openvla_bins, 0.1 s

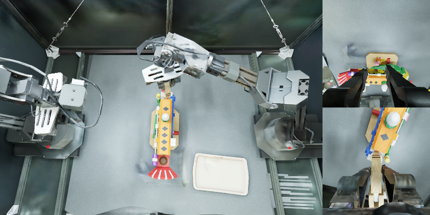R 21 -74 654, 0 32 95, -95 28 -9, 18. L -240 21 536, 31 32 90, 2 -94 33, 25. Camera 828, 0 -32 -95

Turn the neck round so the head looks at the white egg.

128 128 128 127 117 93 50 128 128 128 128 128 128 111
